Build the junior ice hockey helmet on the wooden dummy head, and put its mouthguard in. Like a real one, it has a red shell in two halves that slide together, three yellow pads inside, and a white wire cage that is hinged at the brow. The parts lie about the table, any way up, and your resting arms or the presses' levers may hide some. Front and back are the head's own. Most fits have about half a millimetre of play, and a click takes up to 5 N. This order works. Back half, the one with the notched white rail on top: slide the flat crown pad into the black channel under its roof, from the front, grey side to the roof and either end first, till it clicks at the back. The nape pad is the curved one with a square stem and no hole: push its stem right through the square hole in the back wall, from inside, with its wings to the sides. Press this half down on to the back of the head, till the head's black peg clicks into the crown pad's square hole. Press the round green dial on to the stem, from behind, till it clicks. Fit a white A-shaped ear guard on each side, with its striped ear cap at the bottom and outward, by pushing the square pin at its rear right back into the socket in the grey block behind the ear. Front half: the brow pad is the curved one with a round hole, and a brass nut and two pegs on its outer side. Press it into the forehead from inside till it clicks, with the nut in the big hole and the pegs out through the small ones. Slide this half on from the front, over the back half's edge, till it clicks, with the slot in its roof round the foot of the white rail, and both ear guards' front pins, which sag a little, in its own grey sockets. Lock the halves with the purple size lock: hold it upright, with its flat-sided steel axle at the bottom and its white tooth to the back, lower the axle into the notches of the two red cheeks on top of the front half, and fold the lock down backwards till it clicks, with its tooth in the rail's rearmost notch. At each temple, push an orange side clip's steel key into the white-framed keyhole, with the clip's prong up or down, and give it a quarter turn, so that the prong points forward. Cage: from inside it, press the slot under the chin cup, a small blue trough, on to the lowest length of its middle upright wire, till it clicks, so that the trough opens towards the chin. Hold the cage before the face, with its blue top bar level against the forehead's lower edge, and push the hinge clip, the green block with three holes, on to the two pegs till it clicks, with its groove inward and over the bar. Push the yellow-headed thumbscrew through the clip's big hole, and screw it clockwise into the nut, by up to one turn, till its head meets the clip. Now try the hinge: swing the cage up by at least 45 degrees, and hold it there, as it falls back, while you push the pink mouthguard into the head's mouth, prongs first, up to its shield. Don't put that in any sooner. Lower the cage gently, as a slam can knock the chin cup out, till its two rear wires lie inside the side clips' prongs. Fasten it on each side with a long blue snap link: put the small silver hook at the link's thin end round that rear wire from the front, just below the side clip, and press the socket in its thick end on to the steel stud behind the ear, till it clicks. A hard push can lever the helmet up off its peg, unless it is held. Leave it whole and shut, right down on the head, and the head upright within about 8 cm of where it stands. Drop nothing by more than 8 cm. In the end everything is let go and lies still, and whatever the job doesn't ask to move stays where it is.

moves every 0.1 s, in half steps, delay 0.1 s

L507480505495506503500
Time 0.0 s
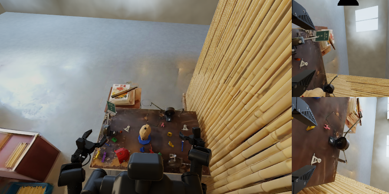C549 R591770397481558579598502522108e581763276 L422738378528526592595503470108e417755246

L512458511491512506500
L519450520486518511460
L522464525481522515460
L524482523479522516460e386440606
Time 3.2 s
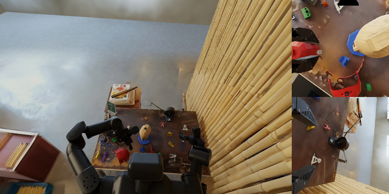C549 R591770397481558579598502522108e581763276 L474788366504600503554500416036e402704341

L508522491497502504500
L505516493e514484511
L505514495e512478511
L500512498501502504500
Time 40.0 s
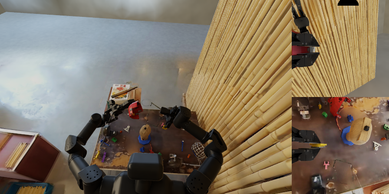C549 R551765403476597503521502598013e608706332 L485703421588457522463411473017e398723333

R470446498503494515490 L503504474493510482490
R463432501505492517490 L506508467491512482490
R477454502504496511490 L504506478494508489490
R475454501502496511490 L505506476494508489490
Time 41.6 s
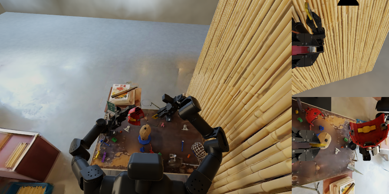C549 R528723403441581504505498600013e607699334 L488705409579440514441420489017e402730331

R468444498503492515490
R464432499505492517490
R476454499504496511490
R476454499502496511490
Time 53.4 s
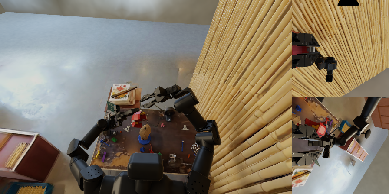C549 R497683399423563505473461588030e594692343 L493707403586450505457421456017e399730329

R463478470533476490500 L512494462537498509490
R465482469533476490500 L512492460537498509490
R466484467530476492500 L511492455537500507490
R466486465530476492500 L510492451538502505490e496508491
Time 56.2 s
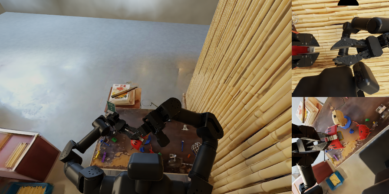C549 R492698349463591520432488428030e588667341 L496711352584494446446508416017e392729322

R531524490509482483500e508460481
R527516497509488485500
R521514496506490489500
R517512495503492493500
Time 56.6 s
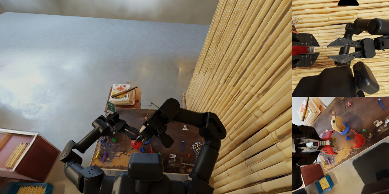C549 R498702348470593522440500420030e589662339 L496711352584494446446508416017e392729322

R515510497503492493500e506466481
R515510499503494493500e507460477
R518506503505496493500
R514508501503494494500
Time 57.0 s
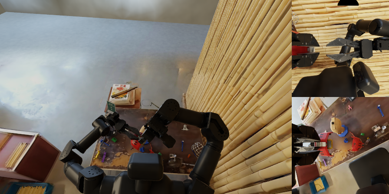C549 R501704347473594523444505417030e590657337 L496711352584494446446508416017e392729322

R511508498503494494500
R506506499e500484490
R502504498e502484490
hold
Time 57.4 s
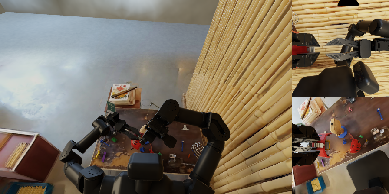C549 R502705347475594524447507415030e590656336 L496711352584494446446508416017e392729322

hold
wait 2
R495518505
R492532509500502500500
R491536506
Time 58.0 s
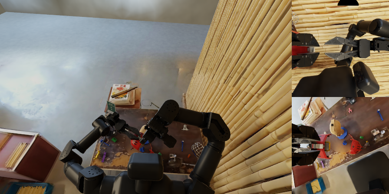C549 R502707348476594525446508416030e590655336 L496711352584494446446508416017e392729322

R492524500500500500500
R492518500
R494516501
R494518501
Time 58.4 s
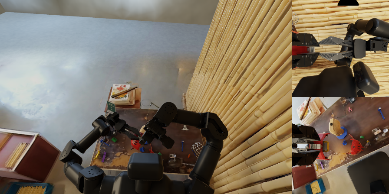C549 R501712349476594525446508416030e589658337 L496711352584494446446508416017e392729322

R494516499
R494512499e498498500
R496510499
R497512504
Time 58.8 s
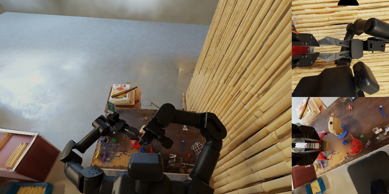C549 R500714350475594525446508416030e589660338 L496711352584494446446508416017e392729322

R496512501
R496508497
R498504498
R498502498500500500470
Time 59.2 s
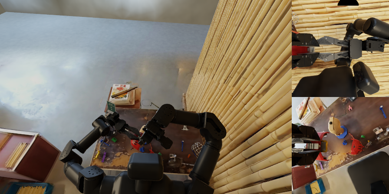C549 R500716350476594525446508416030e589660338 L496711352584494446446508416017e392729322

R498502498500500500470
R500502498500500500479
R500500500500500500484
R500500500500500500484
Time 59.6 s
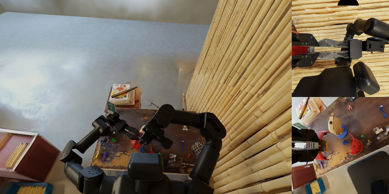C549 R499716350475594525446508416017e589660338 L496711352584494446446508416017e392729322

R500500500500500500484
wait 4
L500498500500500500514
L500498500500500500509
L500498500500500500507
hold
hold
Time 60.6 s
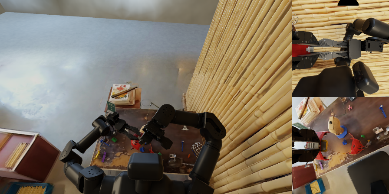C549 R500716350476594525446508416017e589660338 L496711352584494446446508416025e392729322

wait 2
L490504508
L481504515
L471502521
L469500523
L471498521
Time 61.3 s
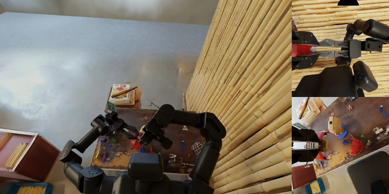C549 R500716350476594525446508416017e589660338 L492712354584494446446508416025e391728322

L477498516
L481498515
L486498511
L486498509
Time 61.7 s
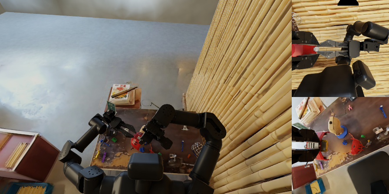C549 R500716350476594525446508416017e589660338 L487712357584494446446508416025e391727322

L486498509
L488498510
L488498510
L493498507
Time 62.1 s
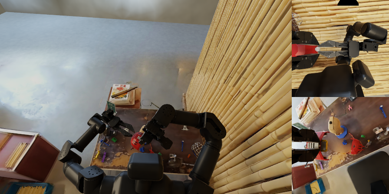C549 R500716350476594525446508416017e589660338 L485712359584494446446508416025e391727322

L497498504
hold
hold
R504492513500510500490 L486488497492496500500
R505484525498520500490 L475480493484492501500
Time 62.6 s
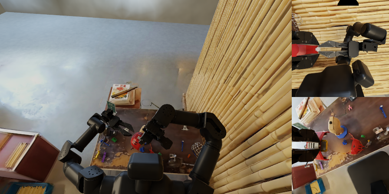C549 R500716350476594525445508417017e589660338 L484711359584493446447507416025e390726321

R508484540498530502490 L462508485477488504500
R509490547498536502490 L456538475470488506500
R508496532500524500490 L469536482478492506500
R507500526500518500490 L477540481483494505500
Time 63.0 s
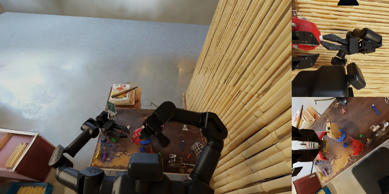C549 R501713357480594528430506429017e590658337 L476713356588487455453492412025e382723312

R506502530498524502490 L474550479481494504500
R508502534498526502490 L470564476476494506500
R510504534498526502490 L476568477480494506500
R509506536498526502490 L482572478484496507500
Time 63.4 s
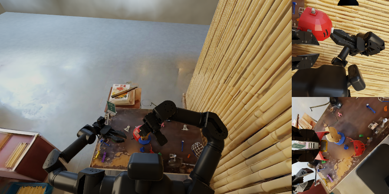C549 R502714363484594529419505441017e590657337 L471723353590485460458479412025e378720305

R510508534498526500490e500486492 L483572480487496506500
R508510540498532500490e497486493 L490544488491498502500
R509512547498538502490 L497518495
R513518549498538502490
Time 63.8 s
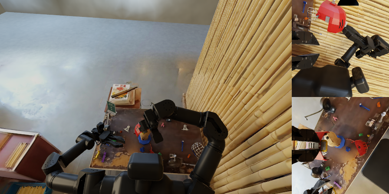C549 R503715371490595531409503459017e590656336 L468733350592484463460472413025e377720301

R513520549496538501490
R511522549496538501490
R509524549496538501490
R511528547496538501490
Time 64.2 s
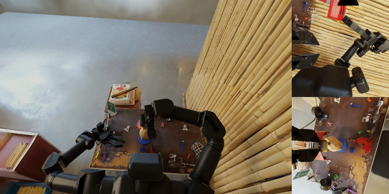C549 R505719381497595531401501486017e588657337 L468733350592484463460472413025e377721301

R511530547496540501490e480498506
R511532547496540499490e478498508
R511532549498538500490
R509538547498538502490
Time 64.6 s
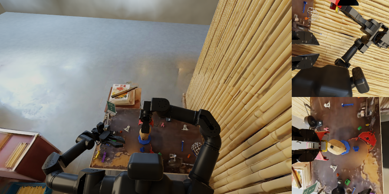C549 R507725391504596528401500514017e584658339 L468734350592484463460472413025e377721301

R509544547496538501490
R508552544496536501490
R508560544496536501490
R507544528498522502490
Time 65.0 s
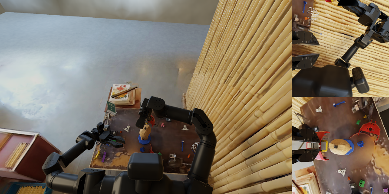C549 R509733400510596524409499540017e580661342 L468734350592484463460472413025e377721301

R496540497498508500490
R489542482
R487550473
R488544475
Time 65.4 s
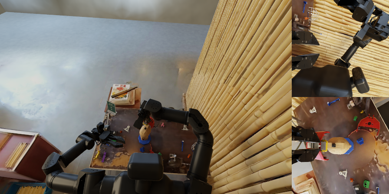C549 R508742400511597523412499547017e577664344 L468734350592484463460472413025e377721301

R491534482
R494530489
R497526493
R499524494e503522507
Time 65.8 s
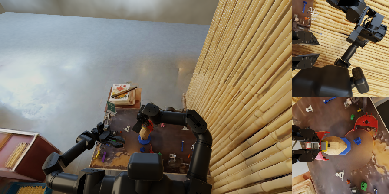C549 R506748397512597523412500547017e577666345 L468734350592484463460472413025e377721301

R499518496e505522505
R497516495
R498514498
R498514498
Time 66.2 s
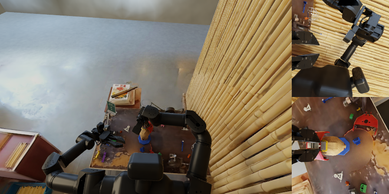C549 R506752396512597523412500547017e577669346 L468734350592484463460472413025e377721301

R499516496
R498510498
R500506498
hold
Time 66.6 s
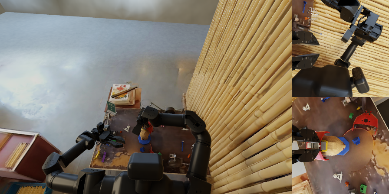C549 R506754396512597523412500547017e577670346 L468734350592484463460472413025e377721301

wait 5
R500504498
R500508500500500502490
R500508500
R500506498
hold
